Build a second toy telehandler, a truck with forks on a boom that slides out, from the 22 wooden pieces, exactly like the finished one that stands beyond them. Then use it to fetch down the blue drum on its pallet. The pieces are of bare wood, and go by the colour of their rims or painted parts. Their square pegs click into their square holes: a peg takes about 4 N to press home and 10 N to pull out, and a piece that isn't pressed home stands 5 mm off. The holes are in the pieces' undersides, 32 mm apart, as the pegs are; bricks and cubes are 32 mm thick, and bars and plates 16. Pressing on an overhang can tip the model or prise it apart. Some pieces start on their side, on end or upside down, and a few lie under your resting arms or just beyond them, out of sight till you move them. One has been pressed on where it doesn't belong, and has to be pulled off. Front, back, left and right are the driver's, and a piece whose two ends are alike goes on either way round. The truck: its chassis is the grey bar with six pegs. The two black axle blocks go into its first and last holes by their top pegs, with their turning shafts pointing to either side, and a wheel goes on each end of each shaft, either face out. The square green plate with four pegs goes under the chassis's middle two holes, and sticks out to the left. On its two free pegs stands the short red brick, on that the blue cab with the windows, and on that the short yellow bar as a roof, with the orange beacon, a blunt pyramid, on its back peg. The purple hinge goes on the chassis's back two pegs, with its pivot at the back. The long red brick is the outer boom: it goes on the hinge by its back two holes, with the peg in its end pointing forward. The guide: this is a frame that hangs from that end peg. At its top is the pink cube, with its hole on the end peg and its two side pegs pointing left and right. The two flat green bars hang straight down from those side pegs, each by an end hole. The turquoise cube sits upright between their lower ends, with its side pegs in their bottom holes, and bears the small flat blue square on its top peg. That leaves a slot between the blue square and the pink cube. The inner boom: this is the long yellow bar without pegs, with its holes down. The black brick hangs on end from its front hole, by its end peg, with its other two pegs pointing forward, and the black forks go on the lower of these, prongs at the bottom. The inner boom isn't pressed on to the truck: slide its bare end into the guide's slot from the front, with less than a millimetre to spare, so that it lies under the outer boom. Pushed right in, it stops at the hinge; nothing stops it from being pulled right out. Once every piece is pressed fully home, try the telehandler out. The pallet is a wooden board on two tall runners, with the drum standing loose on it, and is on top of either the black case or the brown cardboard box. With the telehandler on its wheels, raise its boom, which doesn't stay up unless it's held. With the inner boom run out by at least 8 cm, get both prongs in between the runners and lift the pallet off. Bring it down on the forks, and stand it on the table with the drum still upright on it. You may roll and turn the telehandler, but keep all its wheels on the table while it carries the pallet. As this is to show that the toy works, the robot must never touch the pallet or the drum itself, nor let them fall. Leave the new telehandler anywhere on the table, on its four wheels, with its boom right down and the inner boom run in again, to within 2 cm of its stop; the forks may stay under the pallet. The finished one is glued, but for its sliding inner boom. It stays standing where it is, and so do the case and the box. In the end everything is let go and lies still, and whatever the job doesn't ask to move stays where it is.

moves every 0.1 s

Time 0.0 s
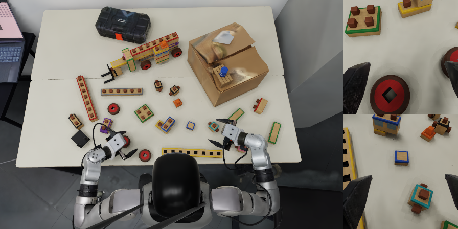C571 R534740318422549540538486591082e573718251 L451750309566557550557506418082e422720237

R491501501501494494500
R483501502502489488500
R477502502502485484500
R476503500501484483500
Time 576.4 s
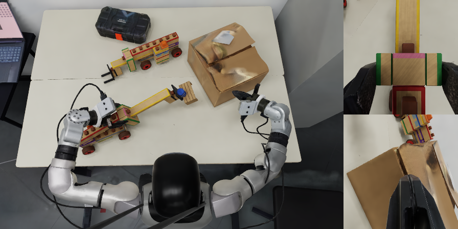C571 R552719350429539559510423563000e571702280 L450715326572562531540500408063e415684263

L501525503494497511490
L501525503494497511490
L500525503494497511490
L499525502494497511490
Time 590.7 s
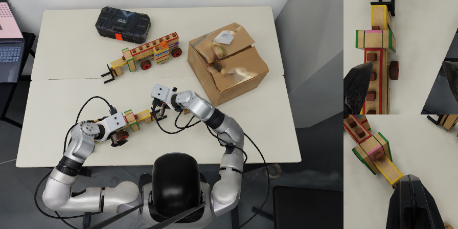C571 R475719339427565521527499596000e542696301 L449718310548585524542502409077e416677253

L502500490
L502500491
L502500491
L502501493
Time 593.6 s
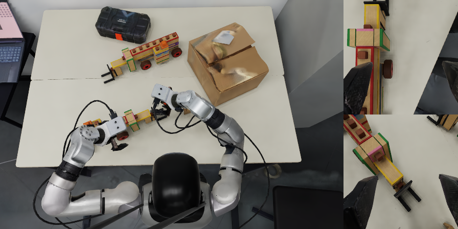C571 R475719339427565520527500596069e542696301 L450717307548584523542501409077e417675250

hold
hold
hold
hold
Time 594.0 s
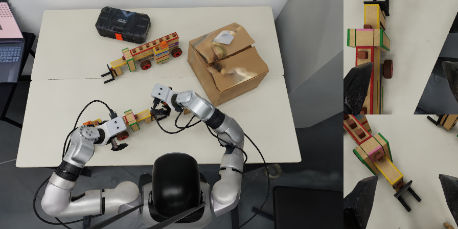C571 R475719339427565520527500596069e542696301 L450717307548584523542501409077e417675250

hold
hold
hold
hold
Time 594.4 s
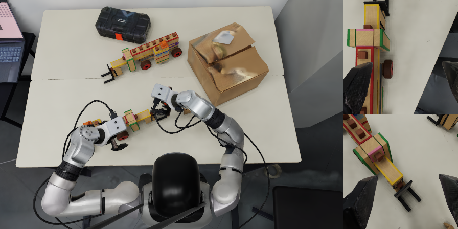C571 R475719339427565520527500596069e542696301 L450717307548584523542501409077e417675250

done
